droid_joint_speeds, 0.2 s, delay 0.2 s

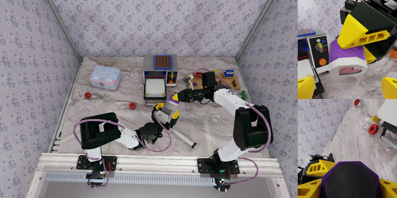R joints 11 90 56 -24 -70 3, 295 -94 175, 1 95 -30, 50 -27 -82, 52. L joints -72 103 33 74 -41 4, 232 -58 168, 86 -51 3, -51 -86 -3, 70. Camera -167 13 906, 53 4 -85, 3 -100 -2

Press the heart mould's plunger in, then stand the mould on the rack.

[0.12, 0.20, 0.33, -0.08, 0.19, -0.32, 0.57, 0.60, -0.58, -0.09, -0.69, 0.88, 0.09, 0.33]
